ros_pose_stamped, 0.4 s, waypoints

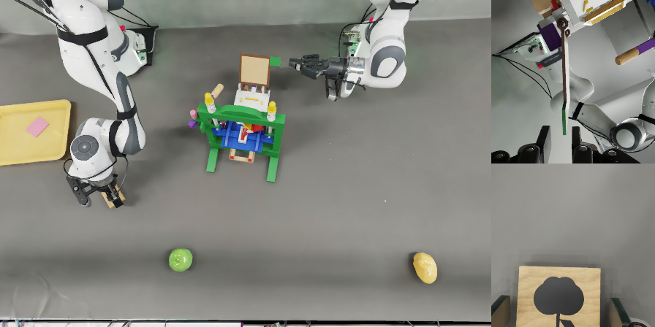R 586 -493 14, 15 -21 -97, -80 -60 1, 84. L 187 167 221, -18 -98 -1, 89 -16 42, 20. Camera 827 39 1061, -32 -4 -95, 0 100 -4
right_pose: {position: {x: 0.5862, y: -0.4932, z: 0.0137}, orientation: {x: 0.886, y: -0.444, z: 0.114, w: 0.060}}
right_gripper: {position: 0.0844}
left_pose: {position: {x: 0.1874, y: 0.1672, z: 0.2207}, orientation: {x: 0.630, y: 0.326, z: -0.430, w: 0.559}}
left_gripper: {position: 0.0196}

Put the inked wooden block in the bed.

right_pose: {position: {x: 0.5883, y: -0.4950, z: 0.0087}, orientation: {x: 0.885, y: -0.446, z: 0.116, w: 0.059}}
right_gripper: {position: 0.0850}
left_pose: {position: {x: 0.1873, y: 0.1671, z: 0.2208}, orientation: {x: 0.629, y: 0.326, z: -0.430, w: 0.559}}
left_gripper: {position: 0.0203}
